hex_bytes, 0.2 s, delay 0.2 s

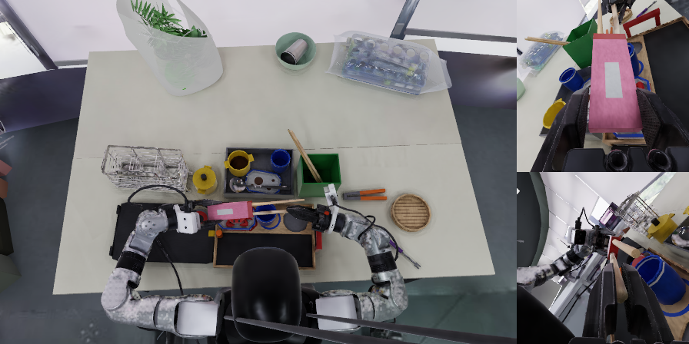R 85 952 274, -97 -5 23, 11 77 63, 6. L -99 968 276, 92 28 26, 11 47 -88, 40. Camera 1103, 0 93 37, 100 0 0

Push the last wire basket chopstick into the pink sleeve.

80380F7F87EA7EF800BF8800800800800800800FFF
